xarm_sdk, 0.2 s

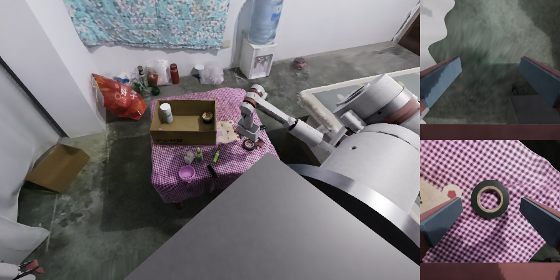R 395 -559 34, 6 -34 -94, -99 -14 -1, 78. L 536 386 -43, 2 -2 -100, -1 -100 2, 78. Base. Head -42 51. Camera 99 -38 781, 46 -41 -79, -67 -74 0
right.set_servo_cartesian([395.1, -558.6, 34.5, -179.3, -20.1, -82.2])
right.set_gripper_position(847)
left.set_servo_cartesian([535.6, 386.2, -42.5, 178.9, -1.1, -0.5])
left.set_gripper_position(849)
base.move(0.0, 0.0, 0.0)
head.move(-41.9, 51.1)

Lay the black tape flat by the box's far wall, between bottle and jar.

right.set_servo_cartesian([397.2, -559.5, 26.9, -179.4, -19.8, -82.2])
right.set_gripper_position(850)
left.set_servo_cartesian([535.9, 386.1, -42.3, 178.9, -1.1, -0.4])
head.move(-41.8, 51.1)
